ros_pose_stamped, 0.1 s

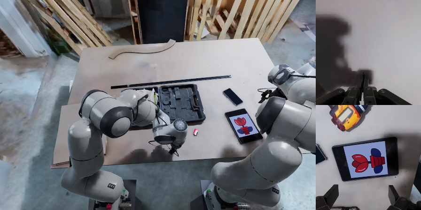R 447 -598 221, -2 21 -98, -100 -9 0, 86. L 266 -64 13, 1 1 -100, 83 -55 0, 5. Camera -127 21 1122, 56 2 -83, 1 -100 -2
right_pose: {position: {x: 0.4474, y: -0.5984, z: 0.2210}, orientation: {x: -0.734, y: 0.671, z: 0.078, w: 0.070}}
right_gripper: {position: 0.0860}
left_pose: {position: {x: 0.2658, y: -0.0638, z: 0.0131}, orientation: {x: -0.881, y: -0.473, z: -0.008, w: 0.002}}
left_gripper: {position: 0.0052}

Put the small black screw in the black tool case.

right_pose: {position: {x: 0.4474, y: -0.5981, z: 0.2217}, orientation: {x: -0.734, y: 0.671, z: 0.078, w: 0.070}}
right_gripper: {position: 0.0857}
left_pose: {position: {x: 0.2691, y: -0.0617, z: 0.0361}, orientation: {x: -0.882, y: -0.472, z: -0.010, w: 0.002}}
left_gripper: {position: 0.0005}
